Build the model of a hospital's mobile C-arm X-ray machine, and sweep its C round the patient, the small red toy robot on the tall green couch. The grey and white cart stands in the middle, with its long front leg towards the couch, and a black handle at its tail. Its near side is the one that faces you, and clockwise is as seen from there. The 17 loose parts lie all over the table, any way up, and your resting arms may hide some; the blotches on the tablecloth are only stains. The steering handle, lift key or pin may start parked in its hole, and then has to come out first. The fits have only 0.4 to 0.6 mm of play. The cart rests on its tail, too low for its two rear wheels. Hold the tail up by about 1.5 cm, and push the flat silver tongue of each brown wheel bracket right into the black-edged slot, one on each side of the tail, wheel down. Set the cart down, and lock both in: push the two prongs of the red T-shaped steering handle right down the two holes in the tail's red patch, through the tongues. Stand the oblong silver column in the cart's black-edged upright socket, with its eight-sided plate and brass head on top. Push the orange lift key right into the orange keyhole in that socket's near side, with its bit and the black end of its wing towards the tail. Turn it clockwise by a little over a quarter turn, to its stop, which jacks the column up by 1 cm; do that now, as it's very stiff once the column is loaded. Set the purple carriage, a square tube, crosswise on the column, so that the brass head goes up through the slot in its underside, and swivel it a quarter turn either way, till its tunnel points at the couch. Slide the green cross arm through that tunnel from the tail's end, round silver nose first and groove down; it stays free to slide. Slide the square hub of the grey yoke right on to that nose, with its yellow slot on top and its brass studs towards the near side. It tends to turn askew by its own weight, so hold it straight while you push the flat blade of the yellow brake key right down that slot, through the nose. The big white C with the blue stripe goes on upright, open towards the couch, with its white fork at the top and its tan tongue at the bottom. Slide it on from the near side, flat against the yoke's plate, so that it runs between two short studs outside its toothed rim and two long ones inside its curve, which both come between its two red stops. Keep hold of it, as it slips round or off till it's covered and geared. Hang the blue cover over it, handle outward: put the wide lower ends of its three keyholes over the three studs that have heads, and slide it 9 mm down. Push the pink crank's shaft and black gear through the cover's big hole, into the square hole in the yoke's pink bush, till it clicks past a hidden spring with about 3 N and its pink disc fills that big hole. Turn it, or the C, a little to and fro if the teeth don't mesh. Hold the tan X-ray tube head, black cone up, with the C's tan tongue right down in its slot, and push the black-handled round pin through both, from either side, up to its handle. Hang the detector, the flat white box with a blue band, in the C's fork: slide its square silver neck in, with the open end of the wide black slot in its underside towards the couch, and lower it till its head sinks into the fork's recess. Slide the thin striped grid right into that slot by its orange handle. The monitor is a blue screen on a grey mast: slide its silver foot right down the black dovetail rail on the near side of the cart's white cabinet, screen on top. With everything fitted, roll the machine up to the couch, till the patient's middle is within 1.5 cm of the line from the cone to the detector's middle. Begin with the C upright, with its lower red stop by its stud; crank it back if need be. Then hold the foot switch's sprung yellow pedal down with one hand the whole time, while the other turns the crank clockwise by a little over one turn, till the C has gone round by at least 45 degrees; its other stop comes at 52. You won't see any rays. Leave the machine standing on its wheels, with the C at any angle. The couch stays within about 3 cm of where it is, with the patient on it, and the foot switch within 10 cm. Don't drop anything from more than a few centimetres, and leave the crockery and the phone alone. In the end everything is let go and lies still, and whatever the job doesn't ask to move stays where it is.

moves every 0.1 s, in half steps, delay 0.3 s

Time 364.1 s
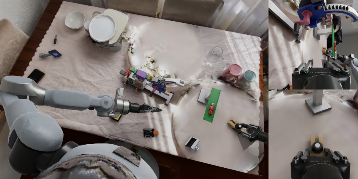C570 R639752287461579547577500564038e609659196 L532726304592539500538408490026e377661307

R500502496
R500502496
R500502496
R500502496
R500502496
R502502495
R502502495
R500502496
R500502496
R500502496
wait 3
R501496497 L501494497504498498500
R502488499 L503488497507498497500
R495468504 L506474489513496494500
R488450512 L509462490521494493500
R477436523503498503490 L508464483521496493500
R467436530506498504490 L509468485519496494500
R468444532 L508476488515496495500
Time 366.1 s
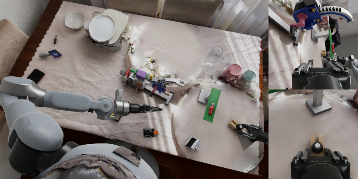C570 R639749286461580546577501564038e609657194 L532723304593536506536408483026e377662307

R466446531504496500490 L506484489507498497500
R460444533505496502490 L503492492504500498500
R457440537505496502490 L503492497505500498500
R474456525 L501494497
R472454526506496499490 L500498496
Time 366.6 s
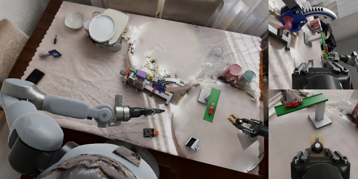C570 R630734293458578547576501565038e610653189 L534717302594531514533410471026e377663306

R465446529506494499490 L501498497
R456438533506492499490e507478497 L501496497
R469454525504494500490e508480499 L501496497
R469460523
R457458526503498501490
